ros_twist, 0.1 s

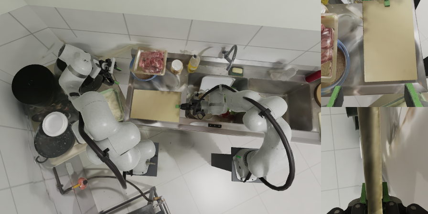R 342 125 60, 0 99 -17, -1 -17 -99, 19. L 429 499 376, -3 -63 -78, -100 4 1, 80. Camera 17 229 1473, 22 1 -98, 6 -100 0

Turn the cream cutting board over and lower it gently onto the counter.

right_twist: {linear: {x: 0.002, y: -0.004, z: -0.003}, angular: {x: 0.00, y: 0.00, z: 0.00}}
right_gripper: {position: 0.000}
left_twist: {linear: {x: 0.000, y: 0.000, z: 0.000}, angular: {x: 0.00, y: 0.00, z: 0.00}}
left_gripper: {position: 0.080}
